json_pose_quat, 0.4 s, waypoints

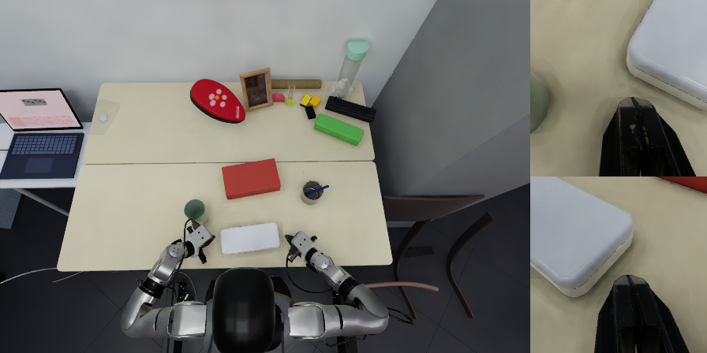R 232 -120 26, 59 64 -50, 74 -67 1, 0. L 230 140 22, 43 -56 -71, -79 -61 0, 0. Camera 73 -30 1009, 36 -1 -93, 1 -100 1
{"right": {"position": [0.232, -0.120, 0.026], "rotation": [0.200, -0.789, -0.355, -0.461], "gripper": 0.000}, "left": {"position": [0.230, 0.140, 0.022], "rotation": [0.168, 0.830, -0.406, 0.343], "gripper": 0.000}}

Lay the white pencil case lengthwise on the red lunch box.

{"right": {"position": [0.229, -0.121, 0.023], "rotation": [0.199, -0.793, -0.354, -0.455]}, "left": {"rotation": [0.167, 0.830, -0.406, 0.343]}}
